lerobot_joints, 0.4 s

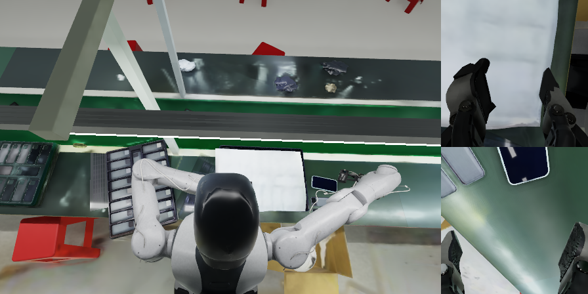R joints 21 -33 -110 -25 -55 -50 -63, 305 -733 164, 4 8 -100, 91 -42 0, 105. L joints 3 -69 14 -120 17 16 -45, 226 -107 175, 4 -55 -83, -100 -8 1, 49. Camera 54 9 1323, 37 0 -93, 3 -100 1
{"right_j1.pos": 20.6, "right_j2.pos": -32.9, "right_j3.pos": -109.6, "right_j4.pos": -24.7, "right_j5.pos": -54.9, "right_j6.pos": -50.2, "right_j7.pos": -63.1, "right_grip.pos": 87, "left_j1.pos": 3.1, "left_j2.pos": -69.3, "left_j3.pos": 13.9, "left_j4.pos": -119.7, "left_j5.pos": 16.9, "left_j6.pos": 15.6, "left_j7.pos": -44.8, "left_grip.pos": 41}

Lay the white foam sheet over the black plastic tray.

{"right_j1.pos": 20.6, "right_j2.pos": -32.9, "right_j3.pos": -109.6, "right_j4.pos": -24.7, "right_j5.pos": -54.9, "right_j6.pos": -50.2, "right_j7.pos": -63.1, "right_grip.pos": 88, "left_j1.pos": 3.6, "left_j2.pos": -67.6, "left_j3.pos": 13.4, "left_j4.pos": -120.8, "left_j5.pos": 17.5, "left_j6.pos": 15.5, "left_j7.pos": -44.9, "left_grip.pos": 41}
